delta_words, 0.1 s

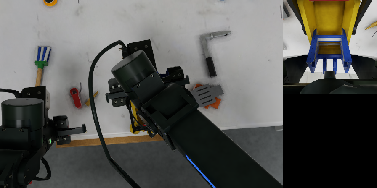R 6 616 180, -10 87 49, -98 0 -20, 79. L -201 632 82, -4 92 40, -99 0 -11, 27. Camera 759, 0 97 24, 100 0 0

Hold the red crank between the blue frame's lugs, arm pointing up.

R right 2 up 13 near 2 tipaway 0 open 1 L right 19 down 43 away 44 ccw 10 open 1
